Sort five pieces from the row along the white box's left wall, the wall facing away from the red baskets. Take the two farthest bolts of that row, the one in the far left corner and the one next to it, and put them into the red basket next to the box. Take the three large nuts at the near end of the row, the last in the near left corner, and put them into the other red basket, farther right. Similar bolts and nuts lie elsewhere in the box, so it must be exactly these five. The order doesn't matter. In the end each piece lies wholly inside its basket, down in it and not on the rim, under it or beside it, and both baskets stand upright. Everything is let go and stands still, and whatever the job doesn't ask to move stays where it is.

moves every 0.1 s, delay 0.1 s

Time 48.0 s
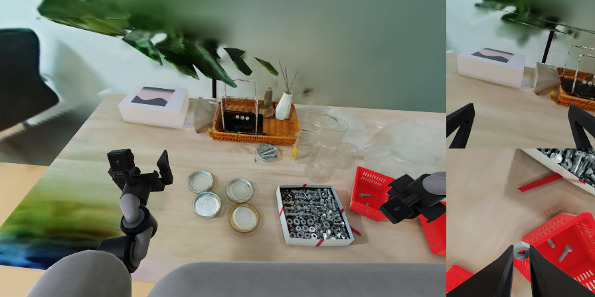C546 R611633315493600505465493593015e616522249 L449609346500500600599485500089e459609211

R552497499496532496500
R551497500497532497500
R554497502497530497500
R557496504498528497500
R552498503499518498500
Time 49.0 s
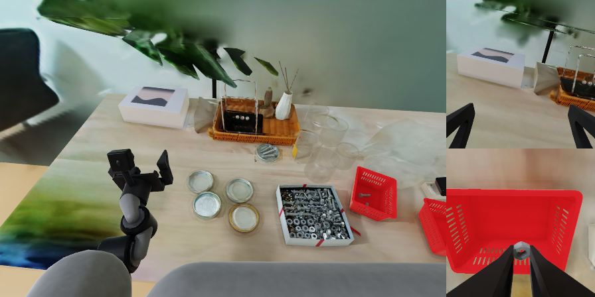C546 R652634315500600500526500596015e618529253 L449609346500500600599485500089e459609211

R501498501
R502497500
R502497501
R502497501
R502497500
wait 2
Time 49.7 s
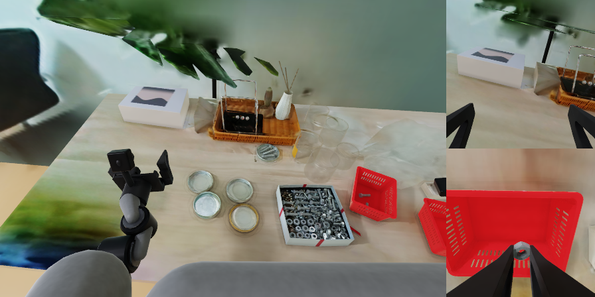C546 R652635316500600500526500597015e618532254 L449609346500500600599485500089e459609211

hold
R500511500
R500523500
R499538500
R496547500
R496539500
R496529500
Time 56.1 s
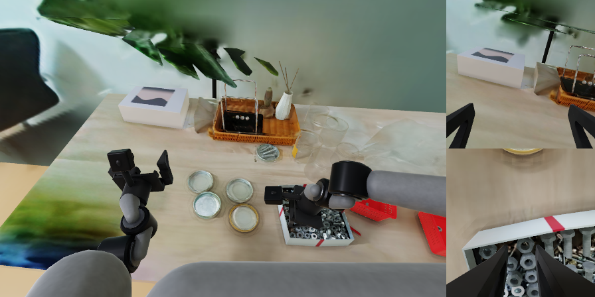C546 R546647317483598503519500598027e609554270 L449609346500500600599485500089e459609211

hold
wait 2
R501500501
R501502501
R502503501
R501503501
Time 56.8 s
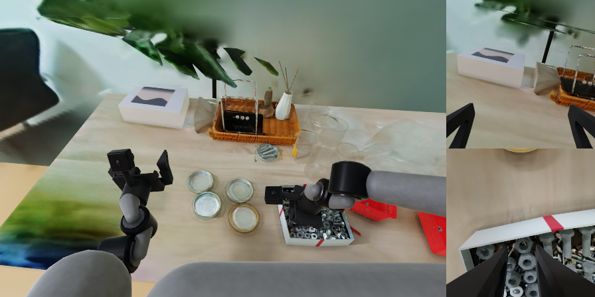C546 R546648317483598503519500598027e609554270 L449609346500500600599485500089e459609211

R501504500
R499504499
R498503499
R498502500
hold
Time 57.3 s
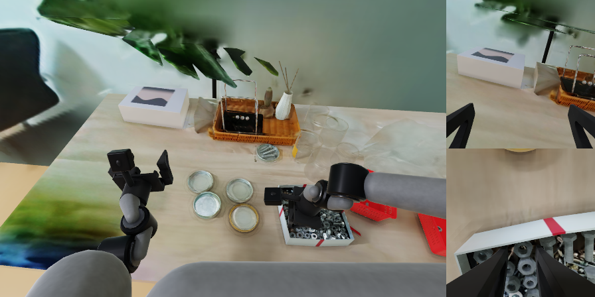C546 R545649317483598503519500598027e608555271 L449609346500500600599485500089e459609211

R502500500500500500483
R501500500500500500483
R501500500500500500491
R501500500500500499494
R502500500500500499493
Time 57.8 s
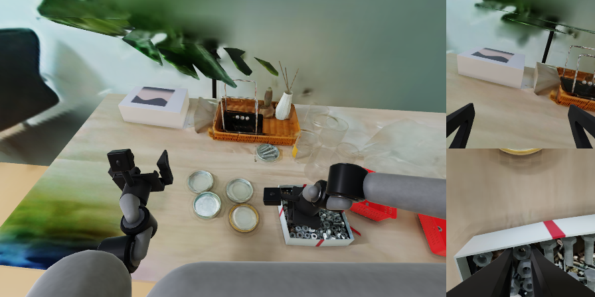C546 R545649317482598503519500598016e608555271 L449609346500500600599485500089e459609211

R501500499500500500493
hold
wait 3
R501489499
R502479499
R507464500
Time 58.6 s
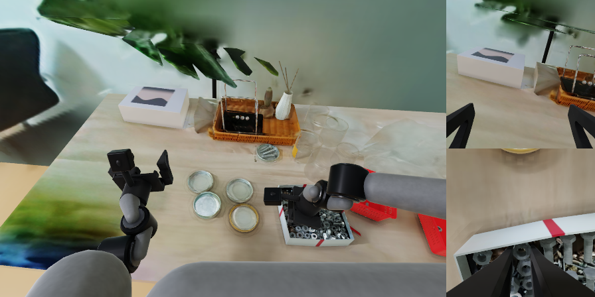C546 R546648317482598503519500598016e609554270 L449609346500500600599485500089e459609211

R512454502
R534461502
R553472501500501498490
R568486497499502496490
R570491498500502496490
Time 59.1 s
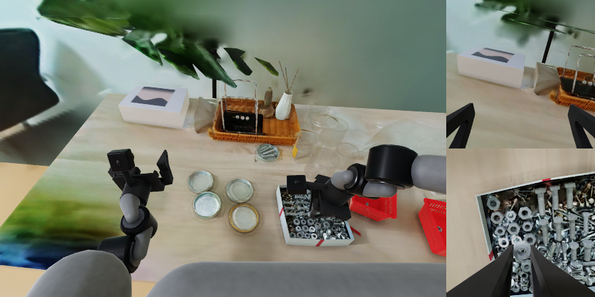C546 R559634315483598502519501598016e614537262 L449609346500500600599485500089e459609211

R572496498500502495490
R573496498500502494490
R570495498500502495490
R569495497500502495490
R570496496499502495490
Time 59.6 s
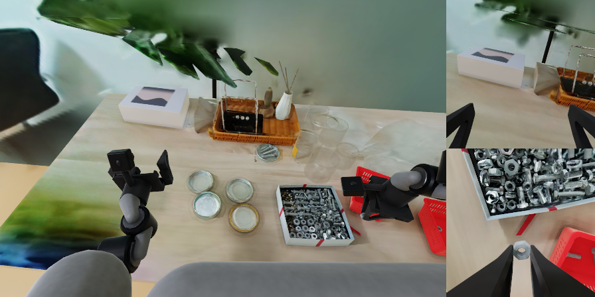C546 R593633314490599502522500598016e616524250 L449609346500500600599485500089e459609211

R569497495499502495490
R568497496499502495490
R567497495499502496490
R565497495499501497490
R565497495499501497490
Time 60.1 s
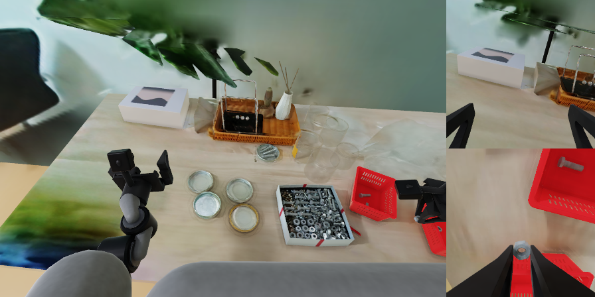C546 R627633312497600501525500597016e616521248 L449609346500500600599485500089e459609211

R555499495
R545500496
R523505499
R513508501
R502506502
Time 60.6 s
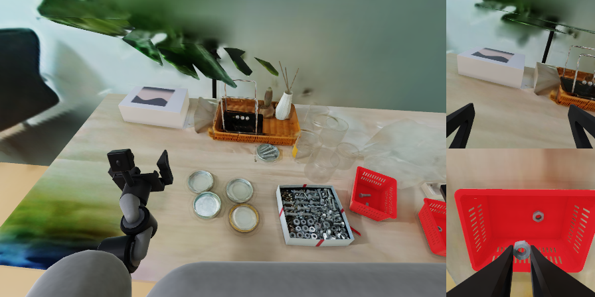C546 R651634309500600500526500596016e617525250 L449609346500500600599485500089e459609211

R499501503
R498497504
R498497504
R498497504
R498497503
R499497503
R499498502
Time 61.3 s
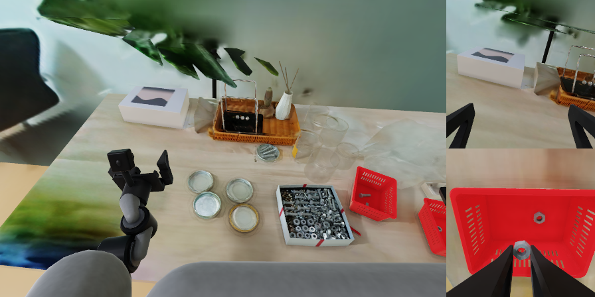C546 R651635309500600499526501597016e617527251 L449609346500500600599485500089e459609211

R500498502
R500499501
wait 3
R501510501
R501522502
R498537501
R496548498
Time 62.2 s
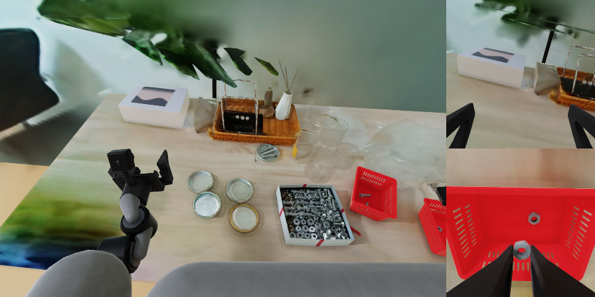C546 R652641311500600500526500597016e617531253 L449609346500500600599485500089e459609211

R495541498
R495530498
R498513500501500500514
R501504500501500499514
R501501499500500499512
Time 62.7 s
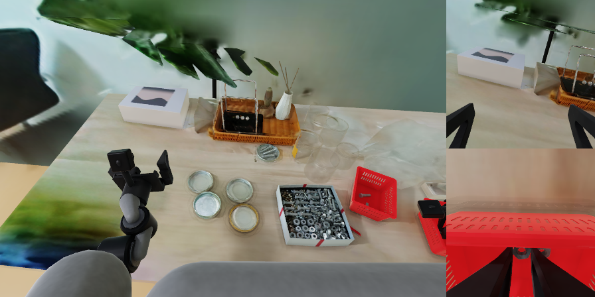C546 R651653311499600500525501597023e617541257 L449609346500500600599485500089e459609211

R500501498
hold
R500500498
R501501498
hold
hold
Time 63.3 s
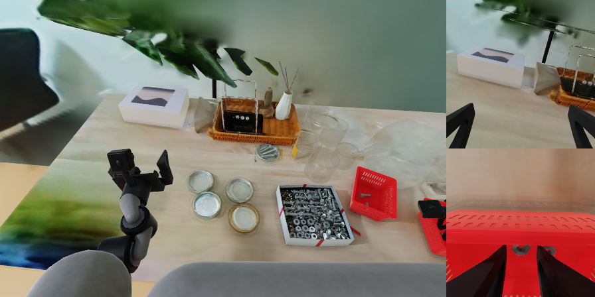C546 R651653311500600500525500597029e617539256 L449609346500500600599485500089e459609211

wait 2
R500488499
R500477499
R498458500
R498443503
R478450504
R461464503502500500500
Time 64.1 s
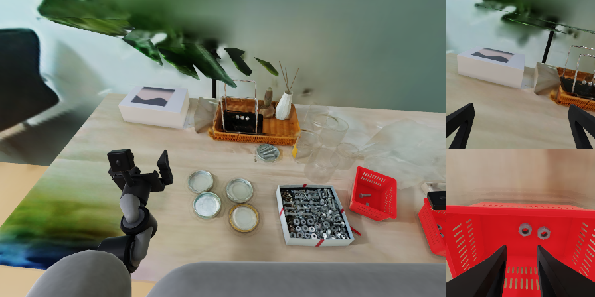C546 R648636311502600500526500597029e617528252 L449609346500500600599485500089e459609211

R438484501502497503500
R431494502503495504500
R430496503503494504500
R432496504503493503500
R432496504504493503500
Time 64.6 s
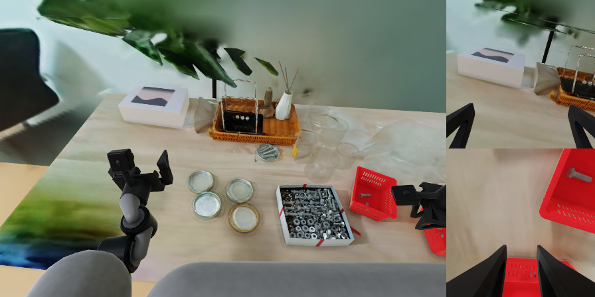C546 R617634310496600502519499598029e615520247 L449609346500500600599485500089e459609211

R430497504504493503500
R427498504503493504500
R425498504503492504500
R426499504503492504500
R425499503503493505500
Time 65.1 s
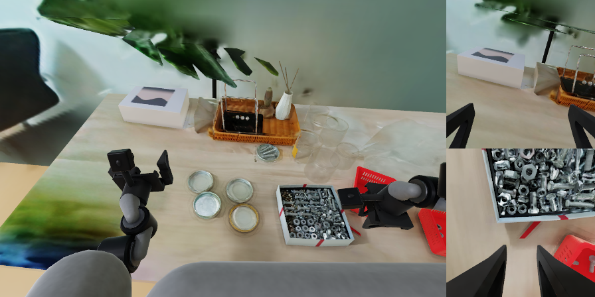C546 R580634311491599506507495600029e615526252 L449609346500500600599485500089e459609211

R425500504503494504500
R425502502502494503500
R435511501501496503500
R446518499500497503500
R470521498e488525522
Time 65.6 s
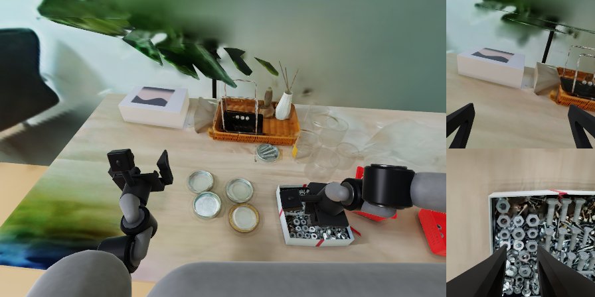C546 R551636313487599509501491600029e614541262 L449609346500500600599485500089e459609211

R488521499e491513513
R499510501
R498500504
R496498502
R496498502
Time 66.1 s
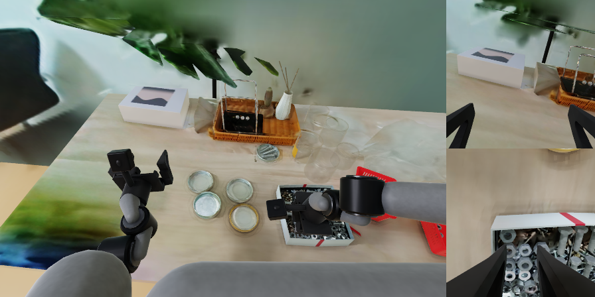C546 R547644311487599508500492600029e611548267 L449609346500500600599485500089e459609211

R496498501
R497498501
R498498501
R499498501
R499498501
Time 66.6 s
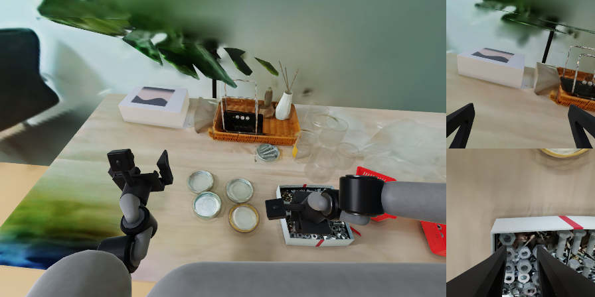C546 R546643312486599508500492600029e611548268 L449609346500500600599485500089e459609211

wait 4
R500500500
R500501499
R501503499
R501505500
R502507500
R501508499
R501508499
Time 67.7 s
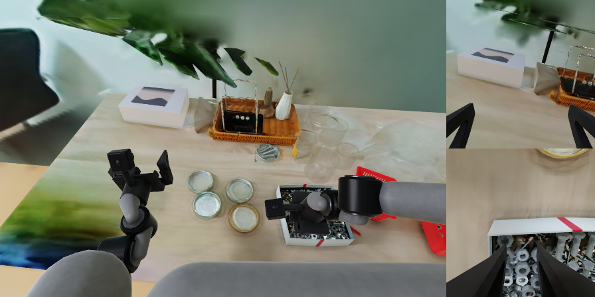C546 R546644312486599508500492600029e610548268 L449609346500500600599485500089e459609211

R501508499e497500505
R500506500e497498505
R500503499
R500501502
R502503501
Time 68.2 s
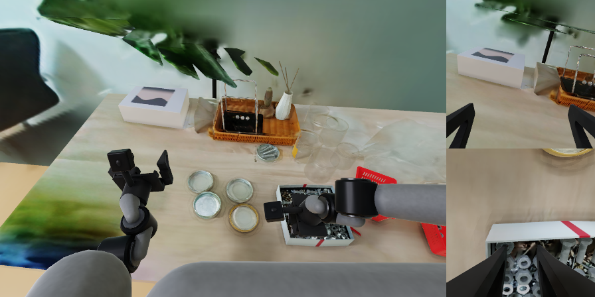C546 R545647312486599508500492600029e609549269 L449609346500500600599485500089e459609211

R503503505
R503502509
R503501511
R505501511
R505498507
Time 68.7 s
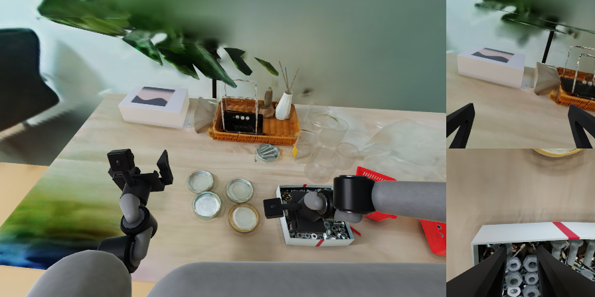C546 R546648316485599509499491600029e609549270 L449609346500500600599485500089e459609211

R504496504
R503494496497501501500
R502494490494501502500
R502495488494500502500
R501497489494500502500
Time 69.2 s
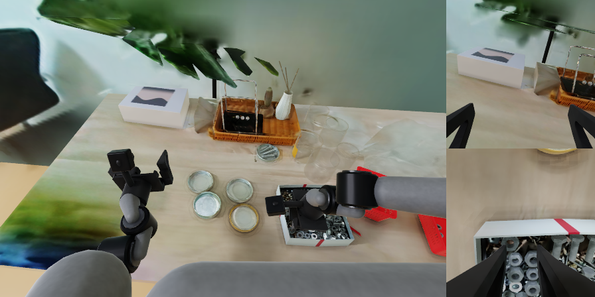C546 R546647314484599504500496600029e609548270 L449609346500500600599485500089e459609211

R501498493496500501500
R501498497
R501498500
R501498500
R501498500
R501498500
R501498501
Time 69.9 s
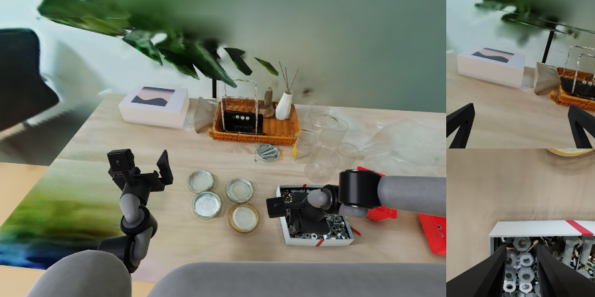C546 R546646311482598499500501600029e610547269 L449609346500500600599485500089e459609211

R502499501
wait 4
R499499500
R498500500
R497502500
R497504500
R497505500
R499507500
R502508500
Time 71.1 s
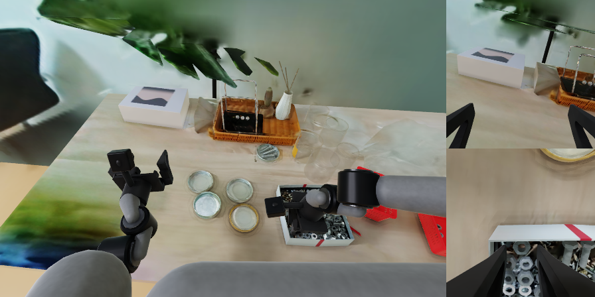C546 R545647311482598499499501600029e609548270 L449609346500500600599485500089e459609211

R501507500
R500505501
R500505502
R501503502
R500502501
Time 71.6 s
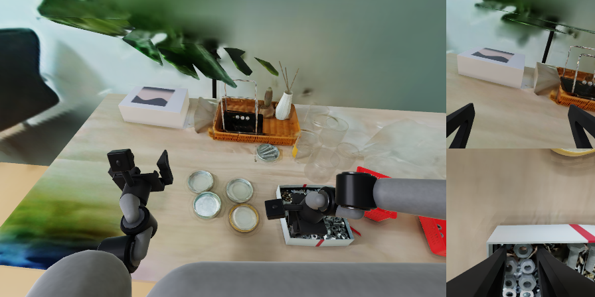C546 R546649311483598498500502600029e609549270 L449609346500500600599485500089e459609211

R499502501501500500480
R499502501501500500480
R499502500501500500490
R500501500500500500493
R500501500500500500493
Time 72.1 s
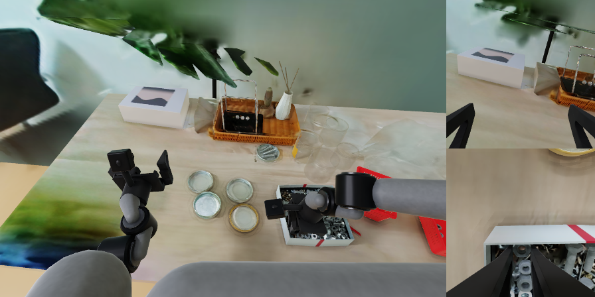C546 R545649312482598499500501600017e609548270 L449609346500500600599485500089e459609211

R500501499500500500493
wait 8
R502491499
R503481499
R507466499
R512456499
R534463497
R552475496500502498490
R567488494499505496490
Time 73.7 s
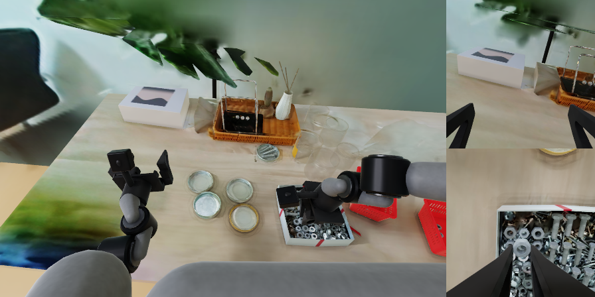C546 R556633312482598501499499600017e613534262 L449609346500500600599485500089e459609211

R569494494499506496490
R571498494499507495490
R572498495499508495490
R569497495499507495490
R569497494499507495490
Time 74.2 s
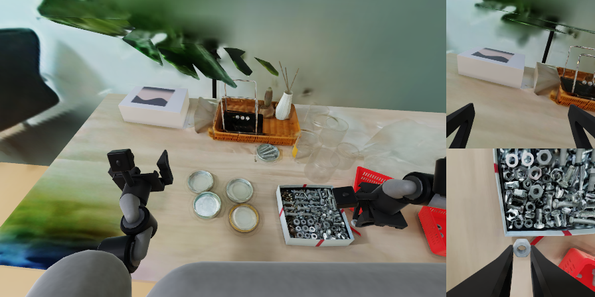C546 R585633310488599501508500600017e615522249 L449609346500500600599485500089e459609211

R568498492498507496490
R568499492498508496490
R567498492499508496490
R565499492499507496490
R564499492498506497490
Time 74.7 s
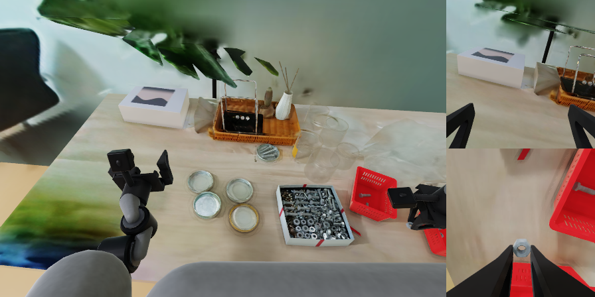C546 R622632307497600501520499598017e614518246 L449609346500500600599485500089e459609211

R563499492498506497490
R553500493499504499490
R543502494
R524506497
R513510498
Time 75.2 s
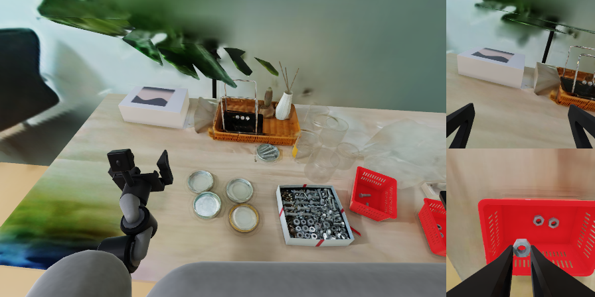C546 R648632305501600501526499597017e615520247 L449609346500500600599485500089e459609211

R502507499
R499503501
R499499501
R499498501
R499498501
R499498501
R499498501
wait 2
R499510501
R499521501
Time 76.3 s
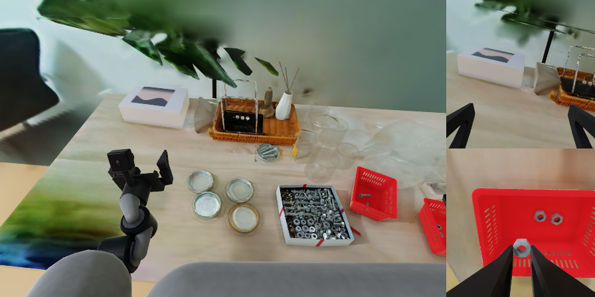C546 R650635304500600500526500597017e616524250 L449609346500500600599485500089e459609211

R498537500
R498545499
R497538499
R496528499
R499513500500499499514
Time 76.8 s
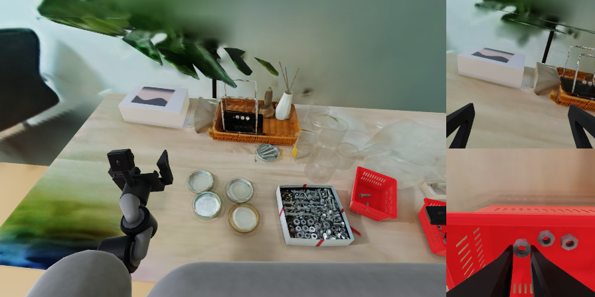C546 R649651305499600499526501596017e617534255 L449609346500500600599485500089e459609211

R501504500500499499508
R502500500500500499506
hold
hold
hold
